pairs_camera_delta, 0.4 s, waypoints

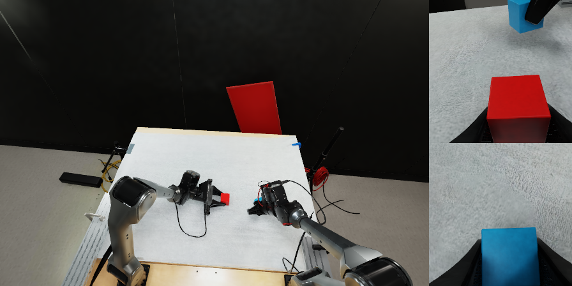R 187 249 885, -17 16 97, 95 -23 21, 37. L 35 243 932, 92 29 27, -6 77 -64, 37. Camera 880, 3 -65 -76

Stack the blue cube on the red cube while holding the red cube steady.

R: position x=-29 y=-34 z=-22 rotation rx=+1.3 ry=-20.3 rz=-22.2 grip=-12 | L: grip=-12
